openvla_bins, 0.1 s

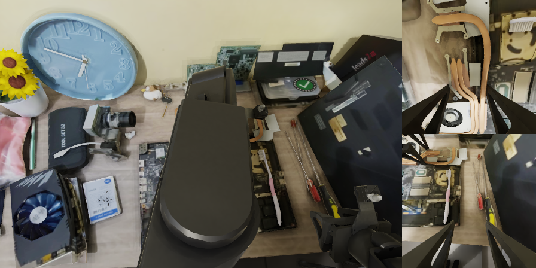R 264 167 485, -12 -20 97, 99 -7 11, 59. L 59 -10 632, 12 35 93, 6 93 -36, 67. Camera 585, 7 -44 -89

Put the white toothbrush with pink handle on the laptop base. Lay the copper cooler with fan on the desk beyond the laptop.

128 128 128 128 128 128 152 128 128 128 131 127 127 81
